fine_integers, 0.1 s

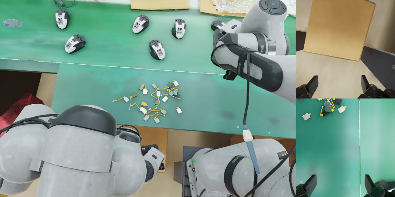R 383 -334 192, 0 0 -100, 100 -4 0, 89. L -35 -51 -76, 2 -6 -100, 23 -97 6, 84. Camera -28 -47 975, 31 2 -95, 8 -100 0
38285,-33377,19178,-22647,-21743,32,8920,-3468,-5132,-7641,30605,3606,253,8366

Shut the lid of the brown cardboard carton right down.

38286,-33372,19198,-22647,-21737,41,8894,-2849,-3854,-1734,30687,3267,90,8893
